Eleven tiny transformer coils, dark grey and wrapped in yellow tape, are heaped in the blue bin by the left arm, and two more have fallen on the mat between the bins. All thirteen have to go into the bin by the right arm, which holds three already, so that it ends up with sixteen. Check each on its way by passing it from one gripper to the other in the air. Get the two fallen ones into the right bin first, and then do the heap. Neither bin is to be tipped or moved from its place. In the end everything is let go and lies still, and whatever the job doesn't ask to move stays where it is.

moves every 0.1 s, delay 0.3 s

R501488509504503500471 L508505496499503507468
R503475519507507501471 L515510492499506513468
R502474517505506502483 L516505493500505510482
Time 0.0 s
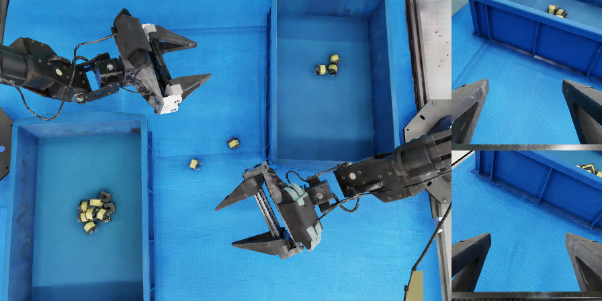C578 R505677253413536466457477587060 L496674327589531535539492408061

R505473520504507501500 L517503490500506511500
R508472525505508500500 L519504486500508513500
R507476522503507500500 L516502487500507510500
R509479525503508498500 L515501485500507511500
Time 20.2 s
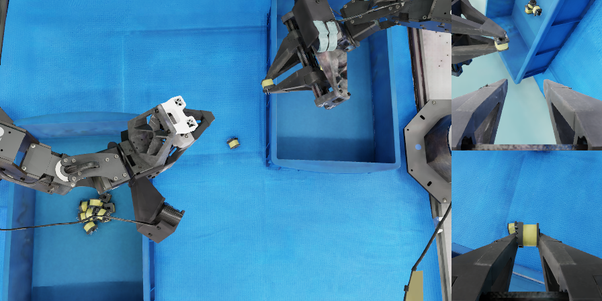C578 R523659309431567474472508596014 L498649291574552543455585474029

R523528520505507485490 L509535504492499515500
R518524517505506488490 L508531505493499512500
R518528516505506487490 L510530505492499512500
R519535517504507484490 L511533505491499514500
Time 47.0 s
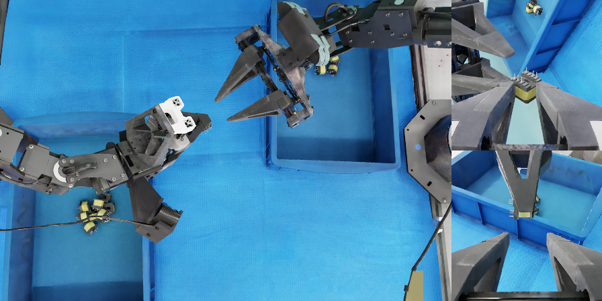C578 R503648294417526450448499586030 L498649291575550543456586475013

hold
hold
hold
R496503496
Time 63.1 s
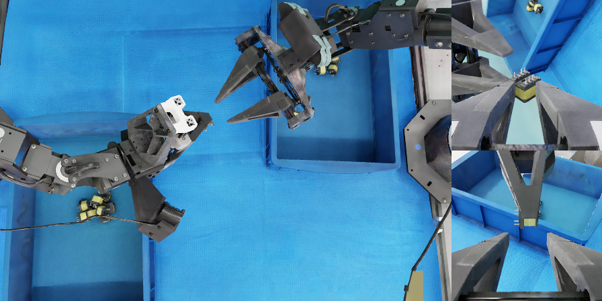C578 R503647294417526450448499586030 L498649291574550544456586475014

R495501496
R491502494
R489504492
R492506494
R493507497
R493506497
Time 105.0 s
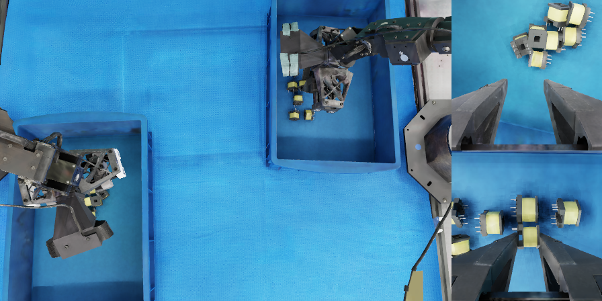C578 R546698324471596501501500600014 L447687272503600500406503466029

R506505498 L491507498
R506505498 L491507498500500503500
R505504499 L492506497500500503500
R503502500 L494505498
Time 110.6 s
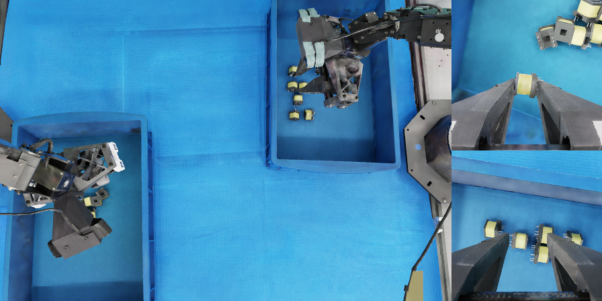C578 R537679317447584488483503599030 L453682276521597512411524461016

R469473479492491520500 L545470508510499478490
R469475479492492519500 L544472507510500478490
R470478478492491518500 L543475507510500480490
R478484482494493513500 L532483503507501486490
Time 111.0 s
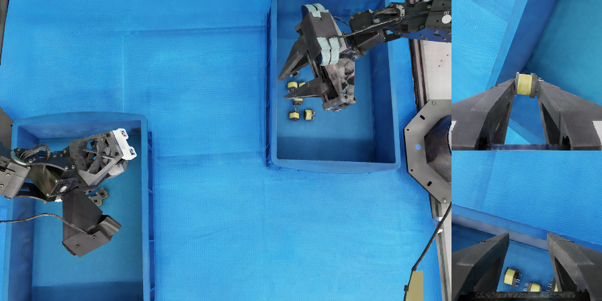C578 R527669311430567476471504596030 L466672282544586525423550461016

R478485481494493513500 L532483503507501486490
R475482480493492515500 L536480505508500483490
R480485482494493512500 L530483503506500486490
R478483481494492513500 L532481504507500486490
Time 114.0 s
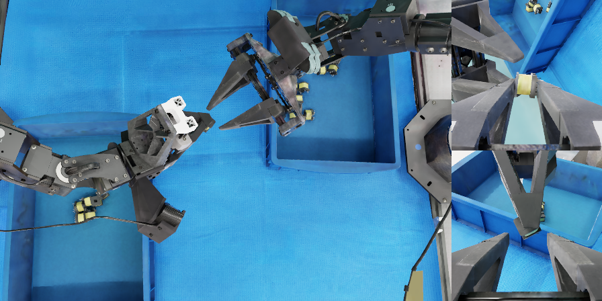C578 R500648291417525450449501586030 L498649291574551544456586475015

R495501497
R497500499
hold
hold
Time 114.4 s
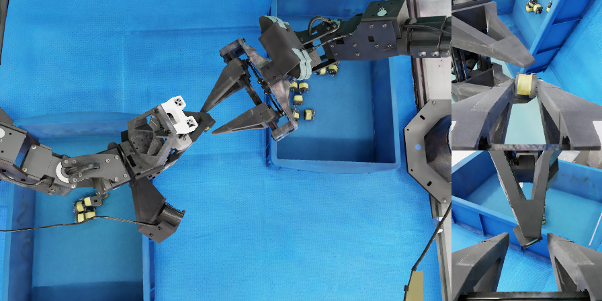C578 R497649290417526450449501586030 L498649291574551544456586475015

hold
hold
R499499500501499501469
R500500500501500501469
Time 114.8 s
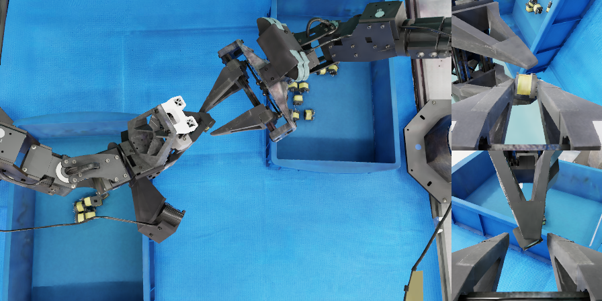C578 R497649290417526450449500586030 L498649291574551544456586475015

R501499499500500501483
R501500500500500500486
R500499500500500500486
R501500499500500500486
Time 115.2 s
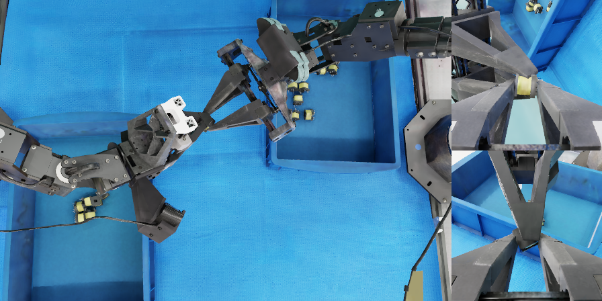C578 R497649290417525450448499586015 L498648291574550544456586475015

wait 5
L500500500499500500516
L500500500499500500516
L500500501500500500512
L500499502
L500499502
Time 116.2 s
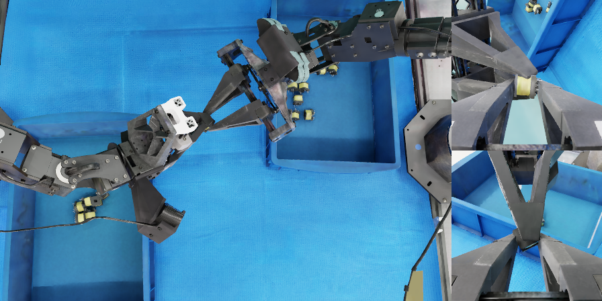C578 R497649290417525450449499586014 L498649290574551544456586474029

L500498502
hold
L489500495501505504500
L478501490502510508500
R512503506501502495490 L473505487502514512500
R523507513503505489490 L473510486501515514500
R530510518504508486490 L475513485500516514500
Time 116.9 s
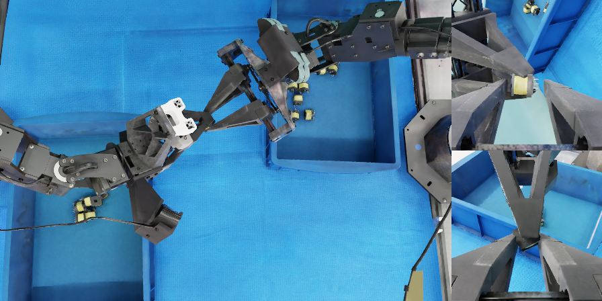C578 R497649290417525450449499586014 L496649290574553541451584478030

R532514522505509485490 L475515487500516514500
R532518521504508484490 L476516487500516515500
R531520520504508484490 L476517490500516515500
R531522520505509484490 L477517491500515515500
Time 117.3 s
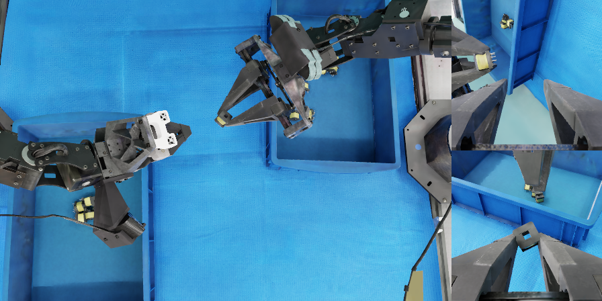C578 R507652294419541458456503590014 L486652284570566527432573495030

R531522519505509484490 L477518490500515515500
R530523518505508484490 L477519490500515515500
R530524520505508484490 L477519491500514515500
R530525520505508484490 L477520491500514515500
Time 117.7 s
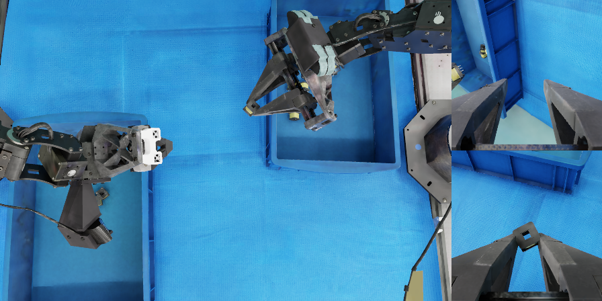C578 R517657299424556467464506593014 L480657282562576516422562511030

R530526519505508484490 L477520491500515515500
R530527518505508484490 L477521491501515516500
R529527518505508484490 L477520492501514516500
R528528518505508484490 L477522491501515516500
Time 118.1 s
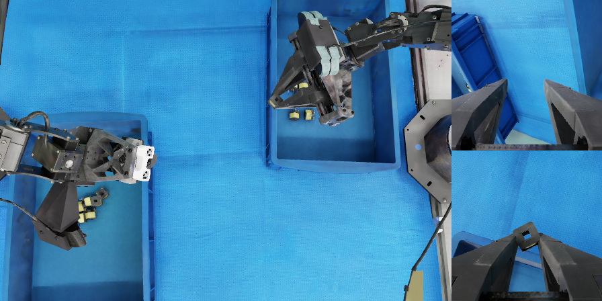C578 R529666305435573478476507597014 L472663278549587506416545531030

R529529518505508483490 L477524491501515517500
R528530518505508483490 L478525491501515517500
R527531517505508484490 L477525492502515517500
R525534516505508484490 L478524491502516517500
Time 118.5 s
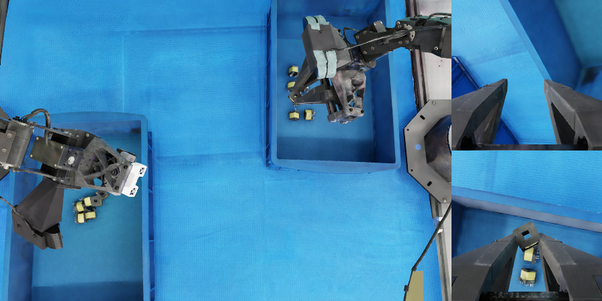C578 R538673310446583487485506599014 L466668276536593501417531546030

R524536515504508483490 L478524491502516517500
R519538512504506485490 L480522491501515516500
R515537509503504489490 L483518490501514514500
R510532505502502492490 L486515491500512511500
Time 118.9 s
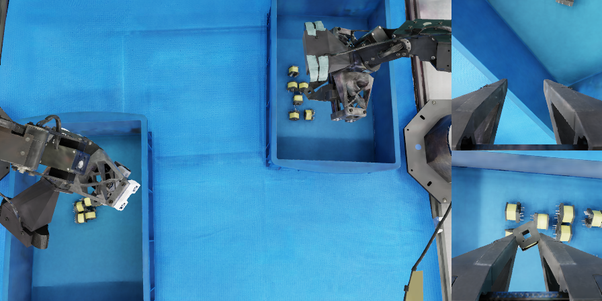C578 R546683315462592497496502600014 L459675274518598499423514562030

R506524503501501495490 L488516491500508508500
R503518501500500497490 L489517492500505505500
R502515501 L488517492500504504500
R502513500 L487517494500503504500
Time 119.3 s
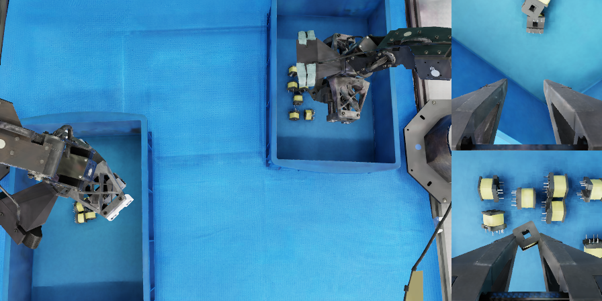C578 R550693317471596501500499600014 L455680272505600499431504572030

R502511500 L488515495500503504500
R502510500 L489514495500503504500
R502510500 L489513496500502504500
R502510500 L489513496499502504500
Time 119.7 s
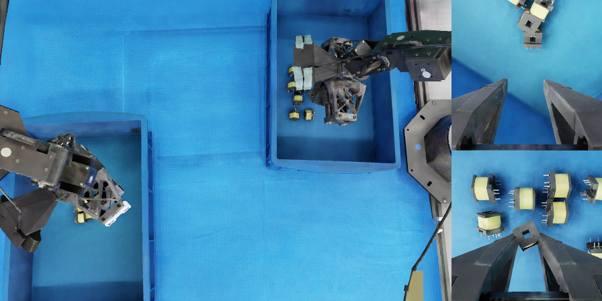C578 R550695317471596501500500600014 L453684271503600500433503574030

R502510500 L488513496499502504500
R502509500 L490511496500502503500
R502507500 L491508497500502503500
R502506500 L492507497500502503500
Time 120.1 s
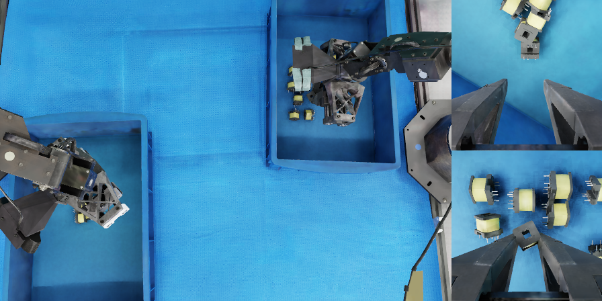C578 R550697317471596501501500600014 L452686270502600499433502574030

R502505500 L492506498500502503500
R502505500 L492506498500502503500
R502506500 L492506498
R502504500 L494504498
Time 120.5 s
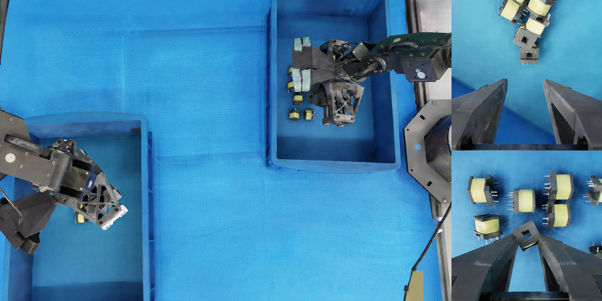C578 R550697317471596501501500600014 L451687270502600499433502575030

R502502500 L497502498
hold
hold
hold
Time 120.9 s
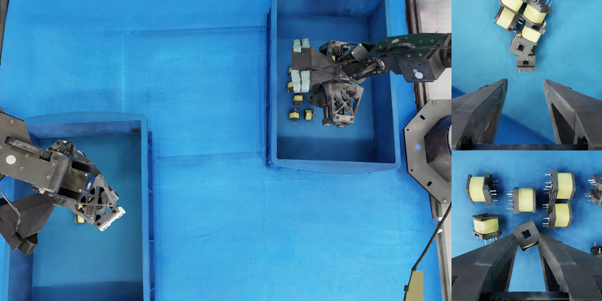C578 R550698317472596500500500600014 L450688269500600499434501576030

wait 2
R500501500500500500514 L500503500
R500501500500501500510 L499507500500501500500
R500500501500500500507 L500508500500502499500
L500506500
L500506500
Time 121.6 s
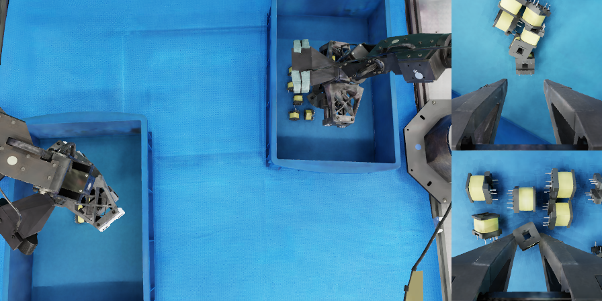C578 R551699317473596500500500600024 L449689269500600499435500576030

L500506500
L501507500
L500506500
R499497500 L500506501
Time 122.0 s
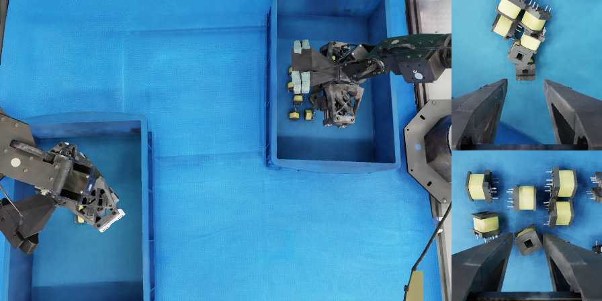C578 R551699317473596500500500600024 L449692269500600499436501577030

R499495500 L500507501
R498492501 L500508501
R497492502 L500506501
R497492502 L501506501
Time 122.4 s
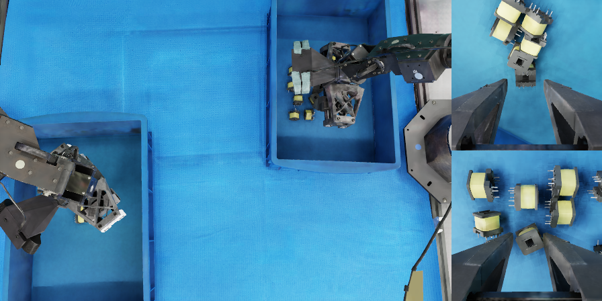C578 R551699317473596500500500600024 L449694269500600499436501577030

R496490503 L500507501
R496489503 L500508501
R495491503 L500506501
R495493503 L500503501
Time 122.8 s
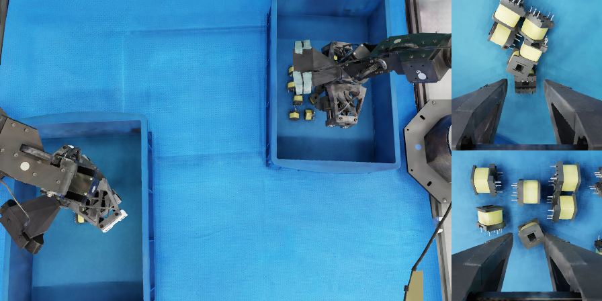C578 R552697317474597499499500600024 L449696269500600499436501577030

R495495503
R495495503
R495495503
R495495503
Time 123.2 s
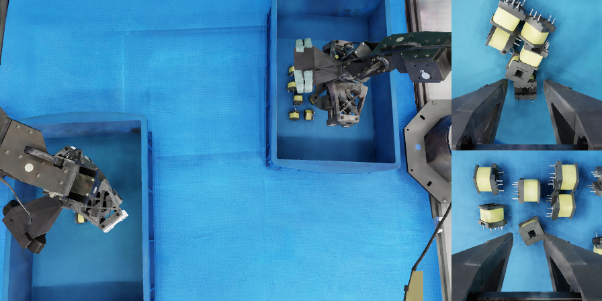C578 R552696317474597499499500600024 L449698269500600499436501577030

R497496502
R498498501
hold
hold
hold
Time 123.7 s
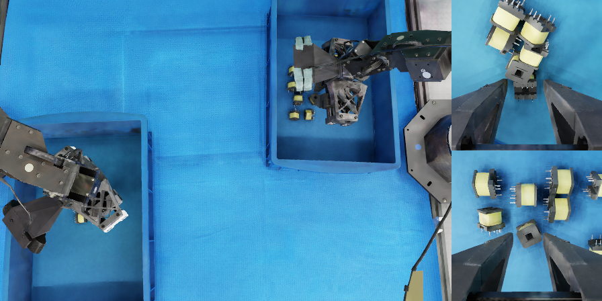C578 R551695317473596500500500600024 L449698269500600499436501577030

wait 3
L499500499500500501470
L499500499500500501470
L501499500500500500484
L501500500500500500487
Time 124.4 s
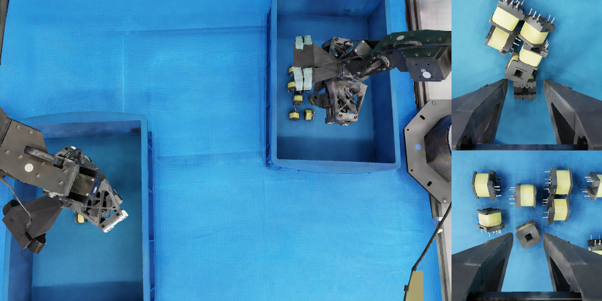C578 R551695317473596500500500600024 L449698269500600499436501577015

L501500500500500500487
L501499499500500500487
R497489499500499503507 L503487500499498498490
R494477497499497506507 L504475501499496496490
R490473495498495510500 L508468501498491491490
R487475495497494512500 L512468502498486486490
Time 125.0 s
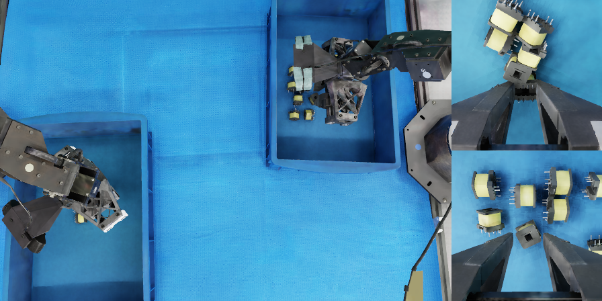C578 R550693317471596500499500600028 L449696269500600499436500577014

R485478495496495513500 L515470504497484484490
R484478495495496513500 L514473506497484484490
R482479494495496513500 L515475507497484485490
R481480493495495513500 L517477508497483485490
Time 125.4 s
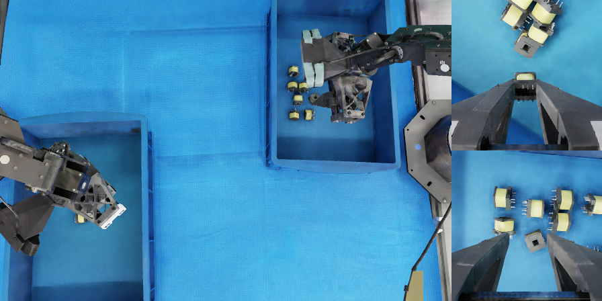C578 R546684314458590494490502600030 L453686270514599498425512566014

R480481492495495513500 L519479510497483485490
R480481492495495513500 L521480510497483485490
R479481492496495513500 L523481511497483484490
R479481492495496514500 L523482511498483484490
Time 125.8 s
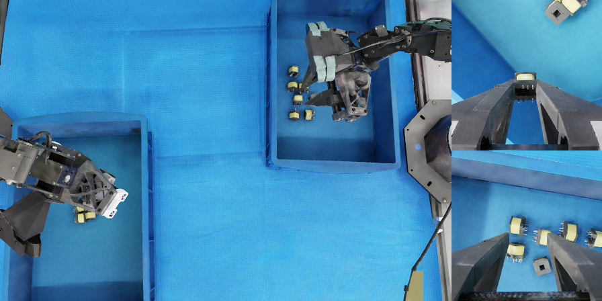C578 R540678312447584487483504598030 L457679272529596499418525551014

R479482492495495514500 L525483511498483484490
R478483492495495513500 L525484511498484484490
R478484492494496512500 L526483509498485484490
R478484492494495513500 L527484509498486484490
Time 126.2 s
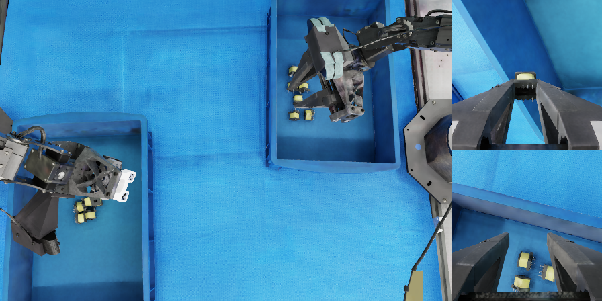C578 R532671308434572478473505596030 L466673276546588506414543529014

R478484490495494513500 L527485508498486484490
R478484490495494513500 L529484508498486483490
R477484490494494513500 L530483507498486483490
R477484489494494513500 L530483506498487484490
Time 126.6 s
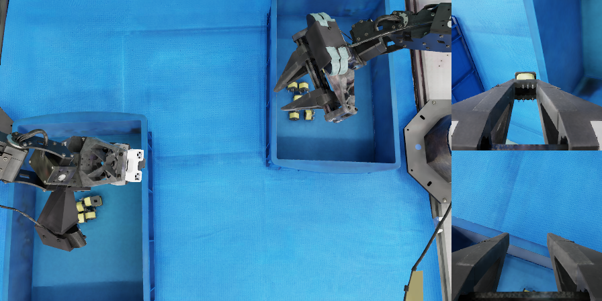C578 R526666305427561471467504594030 L472670281557581514418556512014

R477484488495494514500 L530482505498487484490
R477483488495494514500 L529482507498486484490
R478483488495493513500 L528481507499486484490
R478483488495493513500 L528481507499485484490
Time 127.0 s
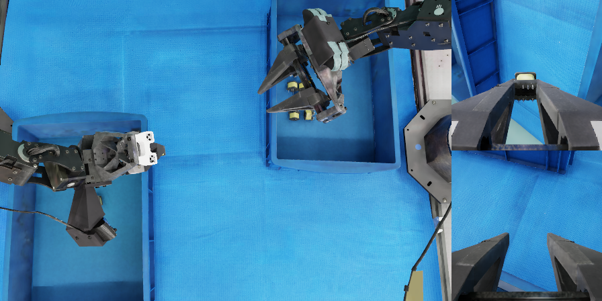C578 R519661302420548463460503591030 L481666284567570525429570494014

R478483488495493514500 L528479507499485484490
R478482488495493514500 L527477507498485483490
R476475488496495510500 L528464508499490487490
R475471487497498505500 L529452508500495492490
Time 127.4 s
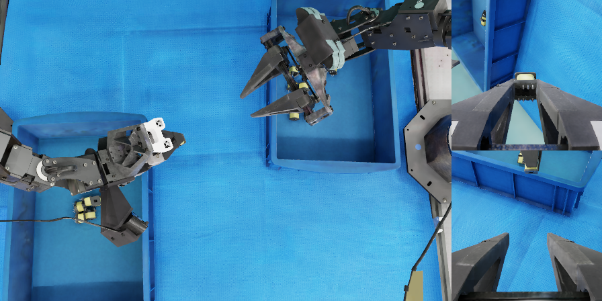C578 R511656298417534455452500588030 L489662288572559537445581480014

R483478490498499502500 L521463505499498495490
R492488494 L511478506498498496490
R498493498 L505487503498499497490
R499494500 L504488501499499497490
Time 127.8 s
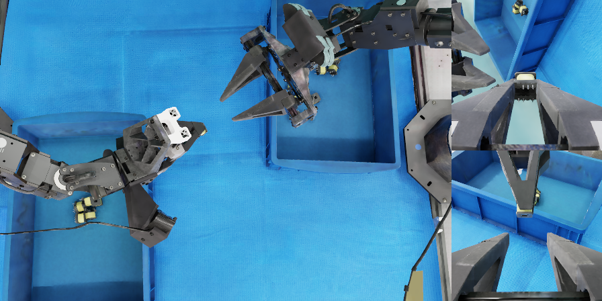C578 R503649294417527451449500586030 L497652290573552544454585476014

R499494500 L505488501499499496490
R500495500 L504489501499500496490
R500496500 L503491501499500497490
R500497500 L502492501
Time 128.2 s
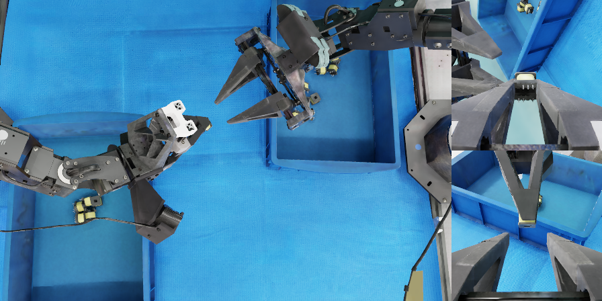C578 R503648294417526451449499586030 L498651290573552544454585475014

L501494500
L500497500
hold
hold
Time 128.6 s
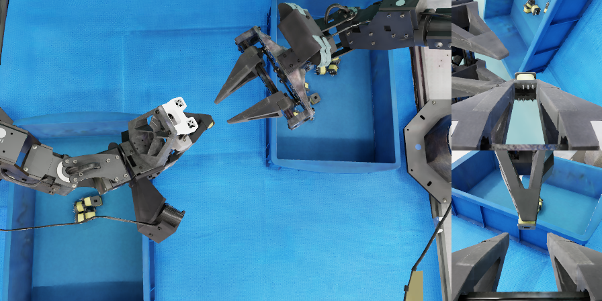C578 R503647294417525450448499586030 L498649291574551543456586475014

hold
hold
R494501498
R491503495
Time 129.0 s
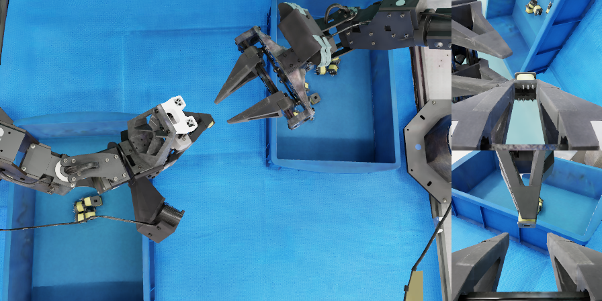C578 R503647294417525450448499586030 L498648291574551543456586475014

R489504492
R493507492
R493507494
R493507495
R492508494
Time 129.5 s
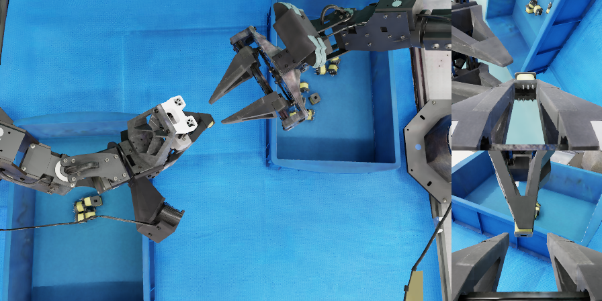C578 R500646293417524451449500586030 L498648291574551543456586475014

R492508493
R492508492
R494507495
R497506496
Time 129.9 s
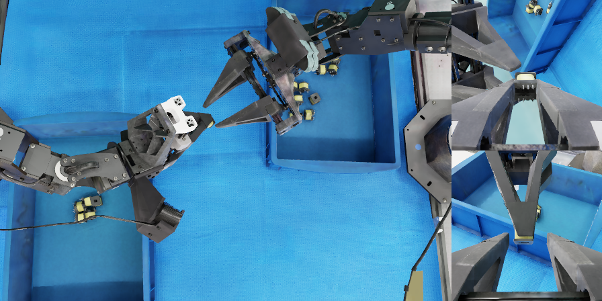C578 R498647292416524451449500586030 L498648291574551543456586475014

R498505497
R499505498
R499505498
R499505498
